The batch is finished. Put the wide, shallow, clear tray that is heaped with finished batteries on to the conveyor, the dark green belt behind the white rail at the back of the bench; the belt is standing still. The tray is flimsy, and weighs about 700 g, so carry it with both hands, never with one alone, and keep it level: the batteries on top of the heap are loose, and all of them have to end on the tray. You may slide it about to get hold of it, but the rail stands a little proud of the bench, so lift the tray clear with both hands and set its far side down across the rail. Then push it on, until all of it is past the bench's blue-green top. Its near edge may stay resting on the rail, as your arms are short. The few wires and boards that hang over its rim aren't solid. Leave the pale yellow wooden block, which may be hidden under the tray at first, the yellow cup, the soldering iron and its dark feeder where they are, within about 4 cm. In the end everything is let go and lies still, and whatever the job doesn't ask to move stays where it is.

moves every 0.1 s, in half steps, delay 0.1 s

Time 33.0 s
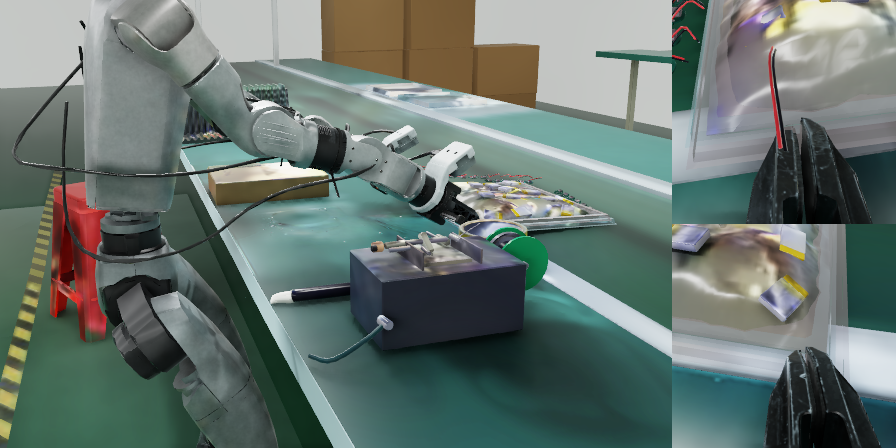C517 R554581524576553538544500410000e478538493 L540583571585552511513500401000e457542565

hold
R502498502500502498500 L504496501
R504496501500504498500 L507494503
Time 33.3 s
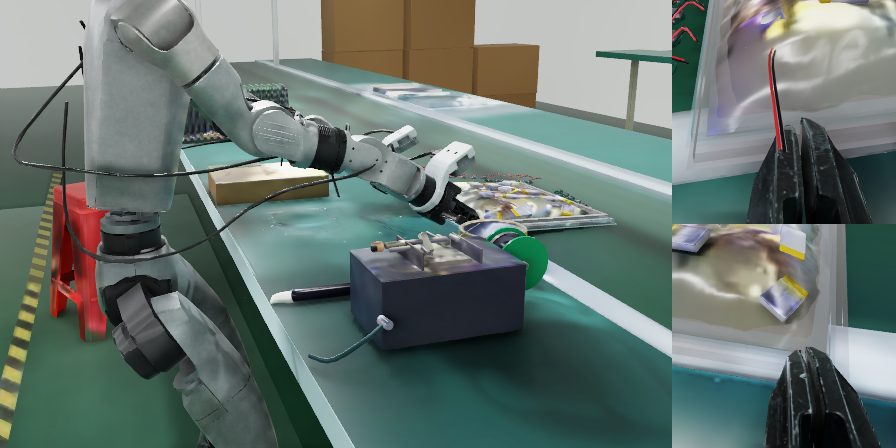C517 R554581524576553538544500410000e478538493 L541582571585552511513500401000e458541565

R509494502500506500500 L509494502
R509494504500506502500 L509494502
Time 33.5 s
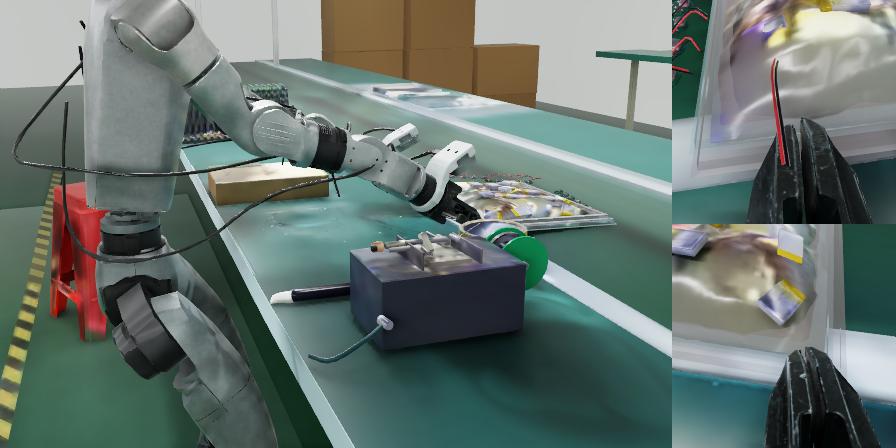C517 R555580524577553536543500410000e479538494 L541581572585552512513501401000e458541565

R509492506500508502500 L511492502
R509490506500508500500 L510490500
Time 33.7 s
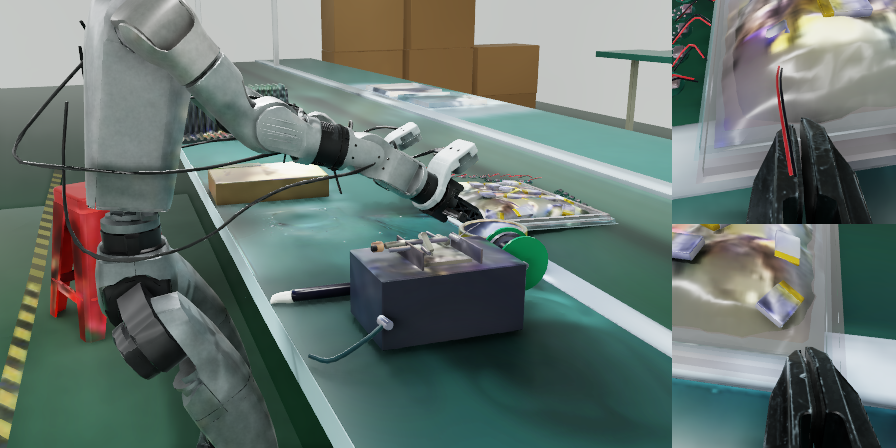C517 R555580524577554534541500409000e480537495 L542581572584552512513501401000e459540565

R509490506500508500500 L510488500
R509490504500506500500 L510488500
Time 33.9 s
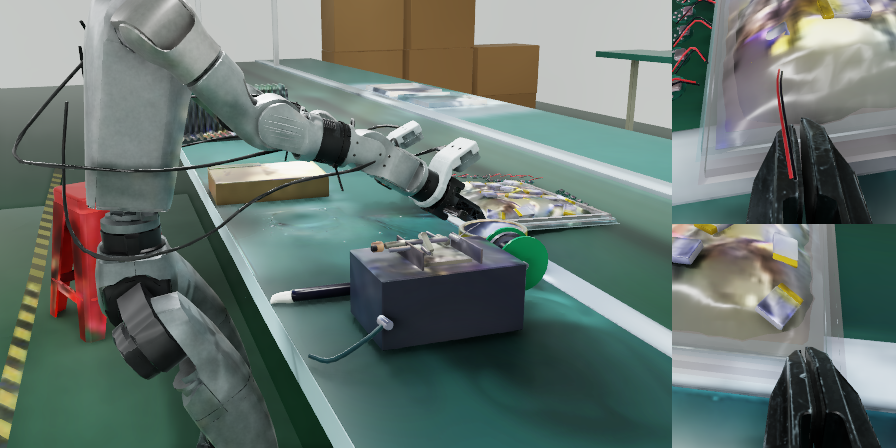C517 R556580524577554532539499408000e480536495 L543581573584553512513501401000e460539565

R509492504502506500500 L510490500
R507494505502506500500 L510492500
